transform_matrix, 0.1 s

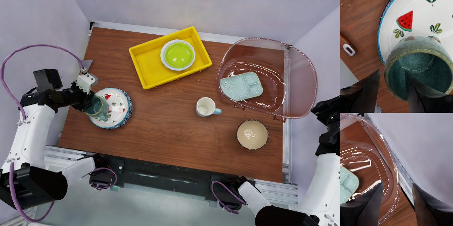R 351 -542 235, 75 -47 -46, -54 -84 -4, 44. L 278 398 111, 42 -13 -90, -48 -87 -10, 38. Camera 134 -12 794, 20 5 -98, 15 -99 -2
right matrix: 0.368 -0.544 0.754 0.351 -0.280 -0.838 -0.468 -0.542 0.887 -0.039 -0.460 0.235; gripper: 0.044
left matrix: 0.769 -0.485 0.418 0.278 -0.477 -0.869 -0.131 0.398 0.426 -0.099 -0.899 0.111; gripper: 0.038

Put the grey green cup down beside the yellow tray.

right matrix: 0.368 -0.545 0.754 0.351 -0.279 -0.838 -0.469 -0.542 0.887 -0.038 -0.461 0.235
left matrix: 0.747 -0.487 0.452 0.287 -0.485 -0.865 -0.130 0.400 0.454 -0.123 -0.882 0.110; gripper: 0.000
